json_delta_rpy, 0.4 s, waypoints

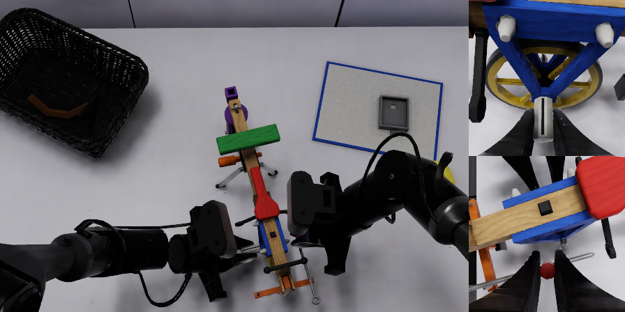R 257 -80 116, -9 52 -85, 99 -2 -12, 9. L 254 -1 50, 18 -80 -57, -97 -25 4, 14. Camera 28 14 931, 40 0 -92, 1 -100 0

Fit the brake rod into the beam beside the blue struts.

{"right": {"position": {"x": 8.4, "y": 1.2, "z": -0.2}, "rotation": {"roll": -0.4, "pitch": 0.5, "yaw": 1.2}, "grip": 0.00}, "left": {"position": {"x": -0.1, "y": 0.8, "z": -0.8}, "rotation": {"roll": 0.1, "pitch": -0.1, "yaw": -0.2}, "grip": 0.00}}
